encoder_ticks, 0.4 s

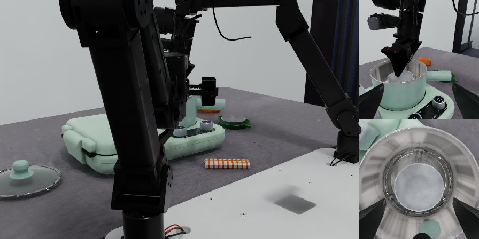R joints 34 122 121 -76 1 0, 384 -55 150, 17 10 -98, 55 -84 1, 88. L joints -51 68 13 56 -6 2, 235 40 192, 69 -72 -1, -72 -69 0, 88. Camera -440 593 361, 75 -61 -27, -63 -78 0
2433,3436,3424,1179,2060,2048,88,1466,2822,2197,2683,1983,2069,88

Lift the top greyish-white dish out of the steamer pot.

2435,3445,3424,1179,2059,2048,88,1466,2822,2197,2683,1983,2069,88
